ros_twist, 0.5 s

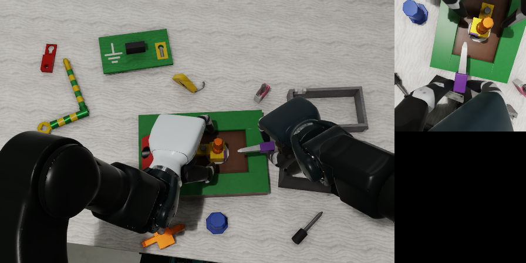R 494 -89 115, -7 14 -99, 92 39 -1, 15, tips -7 75 198, 0 109 196, -12 80 139, -35 88 135, -57 99 133. L 494 14 79, 10 -51 -86, 99 12 4, 55, tips -17 68 178, -8 175 173, 5 111 123, 28 117 119, 51 127 115. Camera 196 -3 1006, 33 5 -94, 14 -99 0

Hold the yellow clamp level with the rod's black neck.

right_twist: {linear: {x: 0.006, y: 0.009, z: -0.041}, angular: {x: 0.01, y: 0.13, z: -0.19}}
right_gripper: {position: 0.000}
right_thumb: {thumb_x: 0.000, thumb_y: 0.000, thumb_z: 0.000}
right_index: {index_x: 0.000, index_y: 0.000, index_z: 0.000}
right_middle: {middle_x: 0.000, middle_y: 0.000, middle_z: 0.000}
right_ring: {ring_x: 0.000, ring_y: 0.000, ring_z: 0.000}
right_little: {little_x: 0.000, little_y: 0.000, little_z: 0.000}
left_twist: {linear: {x: -0.001, y: -0.002, z: 0.001}, angular: {x: 0.01, y: 0.00, z: 0.00}}
left_gripper: {position: 0.062}
left_thumb: {thumb_x: 0.000, thumb_y: 0.000, thumb_z: 0.000}
left_index: {index_x: 0.000, index_y: 0.000, index_z: 0.000}
left_middle: {middle_x: 0.000, middle_y: 0.000, middle_z: 0.000}
left_ring: {ring_x: 0.000, ring_y: 0.000, ring_z: 0.000}
left_little: {little_x: 0.000, little_y: 0.000, little_z: 0.000}
